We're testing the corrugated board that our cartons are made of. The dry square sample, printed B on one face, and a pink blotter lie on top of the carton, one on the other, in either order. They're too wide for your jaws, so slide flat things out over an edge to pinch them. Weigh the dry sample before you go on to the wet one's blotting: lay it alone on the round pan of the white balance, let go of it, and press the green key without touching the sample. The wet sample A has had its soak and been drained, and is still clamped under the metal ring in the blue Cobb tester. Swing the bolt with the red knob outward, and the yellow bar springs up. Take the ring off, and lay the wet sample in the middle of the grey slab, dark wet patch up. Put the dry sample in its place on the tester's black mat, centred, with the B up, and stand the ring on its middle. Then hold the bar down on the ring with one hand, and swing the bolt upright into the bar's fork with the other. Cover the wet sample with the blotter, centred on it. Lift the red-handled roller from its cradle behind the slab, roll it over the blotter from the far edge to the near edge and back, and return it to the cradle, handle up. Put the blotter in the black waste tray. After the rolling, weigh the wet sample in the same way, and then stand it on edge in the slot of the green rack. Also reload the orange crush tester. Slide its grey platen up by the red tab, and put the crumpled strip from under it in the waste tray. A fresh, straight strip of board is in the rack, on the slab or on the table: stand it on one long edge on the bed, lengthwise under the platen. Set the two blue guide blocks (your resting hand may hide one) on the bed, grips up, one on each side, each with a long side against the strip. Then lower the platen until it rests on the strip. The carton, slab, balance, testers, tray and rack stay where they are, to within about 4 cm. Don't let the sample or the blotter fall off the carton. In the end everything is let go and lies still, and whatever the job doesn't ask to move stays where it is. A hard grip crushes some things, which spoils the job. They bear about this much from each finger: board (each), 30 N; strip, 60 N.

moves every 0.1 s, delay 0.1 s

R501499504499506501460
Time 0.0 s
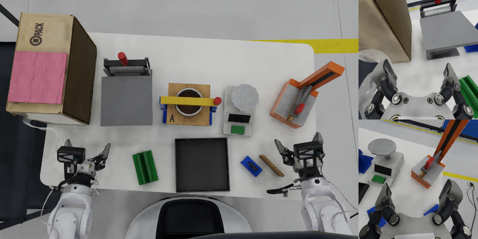C581 R591712274490536593598488515116e602656143 L429714273507534594599509489115e422658140

R503499508498511503460
R500497513498515505460
R501496515497518505460
R500495517497518505463
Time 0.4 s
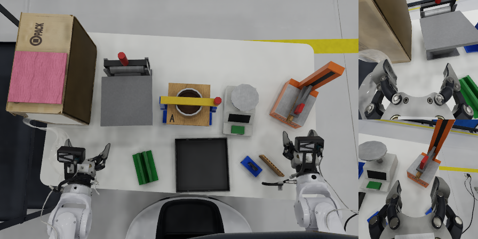C581 R594713277505540591600491498066e596659145 L429714273507534594599509489115e422658140

R500494517498518505477
R500495517498518505492
R499495517498518505500
R500496517498518505500
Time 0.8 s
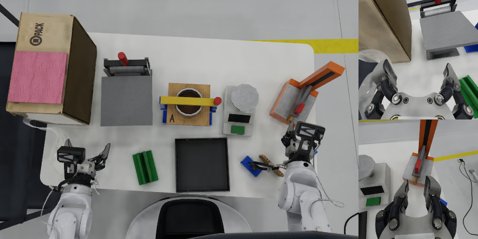C581 R595712282527545585596496472037e586666152 L429714273507534594599509489115e422658140

R500497518497517505500
R503501521498512504500
R507505525500508503500
R511511524500505501500
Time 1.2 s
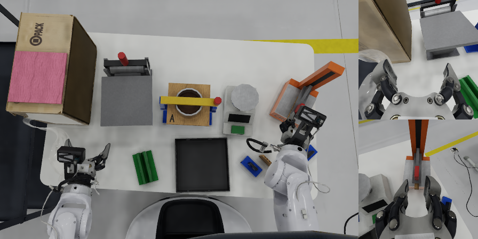C581 R597712289541550576588500453037e577670162 L429714273507534594599509489115e422658140

R512512523
R508507514500500500463
R504502506500500500463
R501500502500500500476
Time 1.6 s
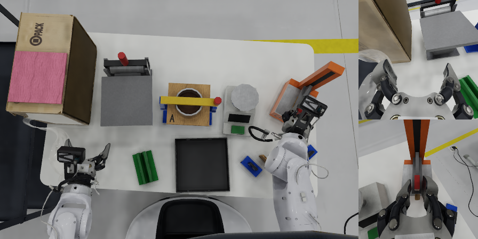C581 R600716295543551575587500450018e576671170 L429714273507534594599509489115e422658140

R500500501500500500487
R500500501500500500487
R500500501500500500487
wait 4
R500486501
R500471501
R500461501
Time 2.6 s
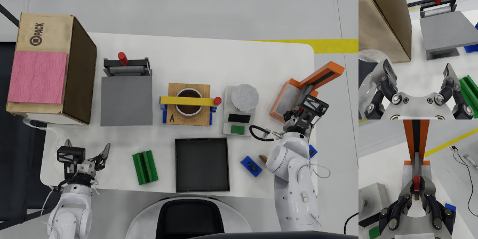C581 R600713296543551574587500450013e577671170 L429714273507534594599509489115e422658140

R500460501
R500470501
R500469501
R500464501
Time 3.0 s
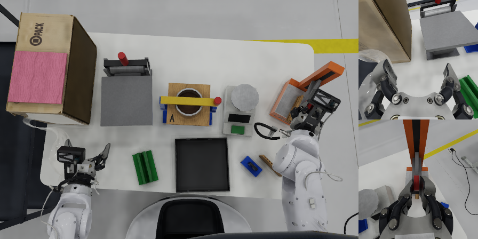C581 R600700296543551575587500450013e580671170 L429714273507534594599509489115e422658140

R500469501
R500472501 L496484506498500502500
R500470501 L493469513496500503500
R500478501501500500519 L491458518497501504500
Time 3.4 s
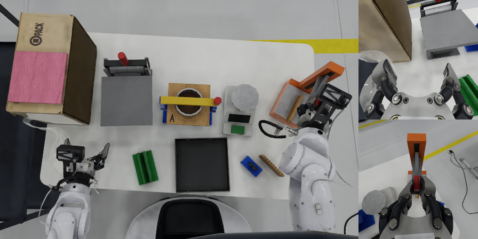C581 R600688296543551575587500450013e582671172 L428711274506537593599510489115e421657141

R500491501501500500519 L492460516498501504500
R500498501501500500516 L493463515498501504500
L493464516497501504500
L492464517497501504500
